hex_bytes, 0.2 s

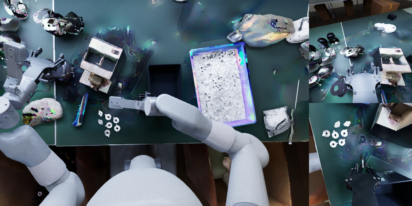R -23 833 -15, -30 95 1, 3 0 100, 29. L -328 689 162, 21 59 78, 96 1 -27, 71. Camera 877, 6 100 -1, 100 -6 0

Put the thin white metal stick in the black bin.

7F380A7EF80380080C9A5800800800800800800000
